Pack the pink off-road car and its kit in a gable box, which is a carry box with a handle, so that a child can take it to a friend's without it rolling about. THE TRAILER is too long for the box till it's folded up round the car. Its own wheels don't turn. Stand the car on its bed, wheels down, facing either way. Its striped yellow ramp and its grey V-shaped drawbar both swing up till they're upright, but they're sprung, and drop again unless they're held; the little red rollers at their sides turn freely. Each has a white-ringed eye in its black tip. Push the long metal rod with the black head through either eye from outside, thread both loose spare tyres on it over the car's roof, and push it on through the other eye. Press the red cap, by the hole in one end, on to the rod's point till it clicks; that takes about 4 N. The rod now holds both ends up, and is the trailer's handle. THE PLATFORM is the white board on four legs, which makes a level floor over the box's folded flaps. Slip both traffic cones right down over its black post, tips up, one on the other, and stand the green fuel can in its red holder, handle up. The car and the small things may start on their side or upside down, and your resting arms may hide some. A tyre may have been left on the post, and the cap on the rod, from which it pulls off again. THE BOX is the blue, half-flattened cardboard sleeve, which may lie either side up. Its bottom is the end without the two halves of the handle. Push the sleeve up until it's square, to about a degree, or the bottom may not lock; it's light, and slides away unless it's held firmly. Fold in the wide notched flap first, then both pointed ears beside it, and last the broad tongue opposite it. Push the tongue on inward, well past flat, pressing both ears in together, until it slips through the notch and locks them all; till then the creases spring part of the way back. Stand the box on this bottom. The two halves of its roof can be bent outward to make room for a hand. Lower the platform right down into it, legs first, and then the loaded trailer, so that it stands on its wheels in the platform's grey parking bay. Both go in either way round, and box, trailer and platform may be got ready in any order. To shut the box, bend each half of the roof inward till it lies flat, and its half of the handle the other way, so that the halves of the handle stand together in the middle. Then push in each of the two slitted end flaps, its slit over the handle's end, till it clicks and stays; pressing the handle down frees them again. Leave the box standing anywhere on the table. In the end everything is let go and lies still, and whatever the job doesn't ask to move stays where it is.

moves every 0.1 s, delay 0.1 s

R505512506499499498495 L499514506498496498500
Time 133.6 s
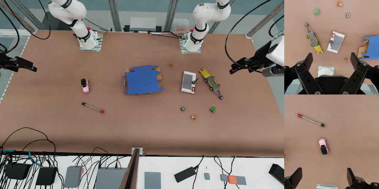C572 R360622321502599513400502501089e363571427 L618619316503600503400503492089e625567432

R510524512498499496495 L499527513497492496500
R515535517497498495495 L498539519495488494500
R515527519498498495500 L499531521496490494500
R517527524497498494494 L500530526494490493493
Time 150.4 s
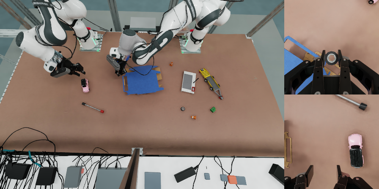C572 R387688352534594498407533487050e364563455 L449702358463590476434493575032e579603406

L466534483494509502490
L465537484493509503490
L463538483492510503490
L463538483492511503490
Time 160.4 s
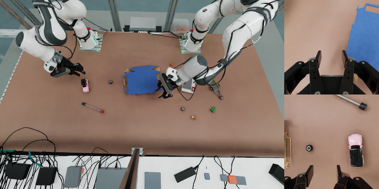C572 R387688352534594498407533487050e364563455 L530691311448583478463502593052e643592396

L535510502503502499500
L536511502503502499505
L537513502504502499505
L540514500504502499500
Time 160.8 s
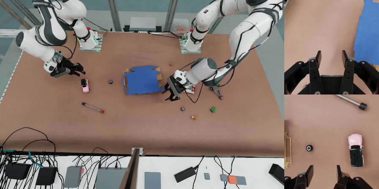C572 R387688352534594498407533487050e364563455 L542692307449583478464503593055e651593398

L532513503504501499500
L533515501503501500500
L533517500503502499500
L537520499504502499500
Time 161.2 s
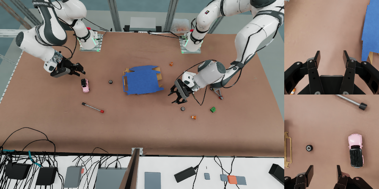C572 R387688352534594498407533487050e364563455 L553694303449583478464503593057e658596399

L530517501504502499500
L531519498504502500500
L531522496503502500500
L534525494503502500500
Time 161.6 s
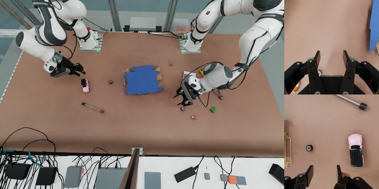C572 R387688352534594498407533487050e364563455 L563697300449583479466502594057e663598399

L527523496503501500500
L529526496503501499500
L530528495503502499500
L532529495503502499500
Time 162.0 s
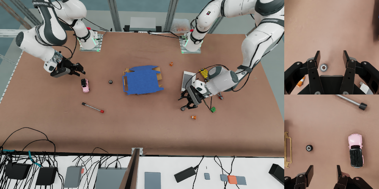C572 R387688352534594498407533487050e364563455 L573703296448583480467502594057e669604399

L528526496503502499500
L522527498503501499500
L515528501503501499500
L510527503503501498500
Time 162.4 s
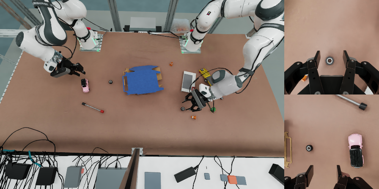C572 R387688352534594498407533487050e364563455 L582709293447583480467502595057e672608399

L508525504503501498500
L506523503502501498500
L505520503502501497500
L504519503502501497500
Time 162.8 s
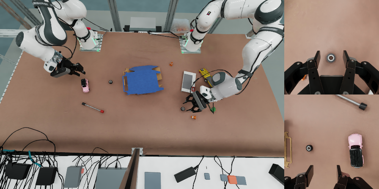C572 R387688352534594498407533487050e364563455 L585714292446582481467500595057e674612398

L504518503502501497500
L503518503501501497500
L503519503501502497500
L502517503501501497500
